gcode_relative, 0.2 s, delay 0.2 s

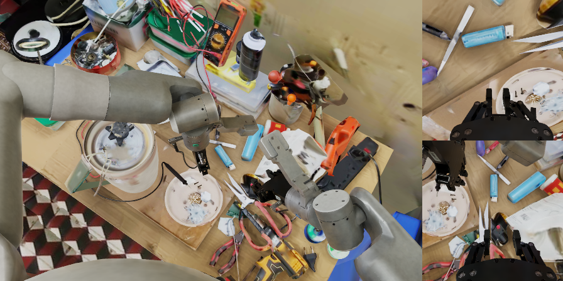R 415 59 140, 26 58 -77, 91 -42 0, 33. L 395 218 65, 2 -2 -100, -61 -79 1, 16. Camera 126 11 937, 35 23 -91, 55 -84 0

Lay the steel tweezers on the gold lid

T1 G91 G1 X0.0 Y0.0 Z0.0 A0.0 B0.0 C0.0 S32.6
T2 G91 G1 X15.1 Y5.0 Z-4.7 A-0.5 B-0.7 C-4.6 S17.0
